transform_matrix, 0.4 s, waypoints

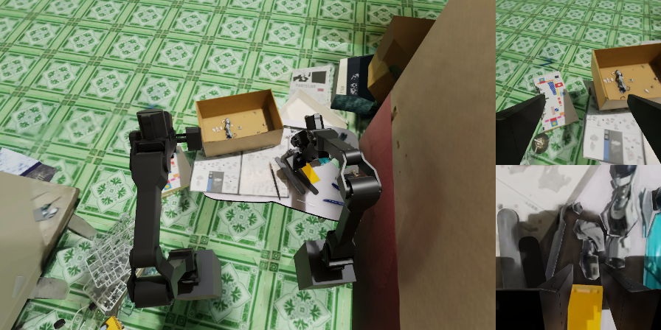R 376 -199 14, 23 11 -97, 42 -91 0, 28. L 353 235 292, 77 2 -64, 0 -100 -2, 86. Camera -119 43 971, 46 -3 -89, -8 -100 -1
right matrix: 0.875 0.423 0.234 0.376 0.408 -0.906 0.112 -0.199 0.260 -0.003 -0.966 0.014; gripper: 0.028
left matrix: 0.636 0.004 0.772 0.353 -0.015 -1.000 0.017 0.235 0.772 -0.022 -0.635 0.292; gripper: 0.086

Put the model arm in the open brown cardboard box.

right matrix: 0.873 0.428 0.233 0.376 0.413 -0.904 0.113 -0.199 0.258 -0.002 -0.966 0.014; gripper: 0.000
left matrix: 0.635 0.004 0.773 0.353 -0.015 -1.000 0.017 0.235 0.772 -0.022 -0.635 0.292
